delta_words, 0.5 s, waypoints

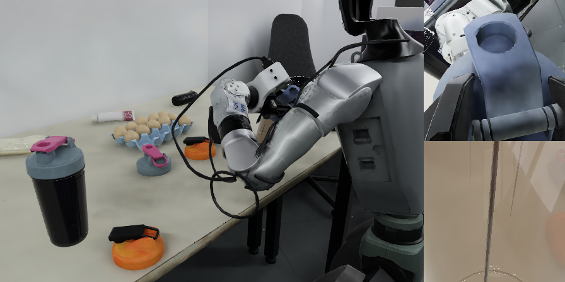R 155 326 874, -69 40 -60, -71 -50 49, 82. L 167 221 798, 79 19 58, 38 59 -71, 42. Camera 411, 0 37 93, 100 0 0

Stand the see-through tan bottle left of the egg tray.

R left 1 down 2 away 7 cw 2 open 1 L left 1 up 3 tipaway 1 ccw 1 close 42
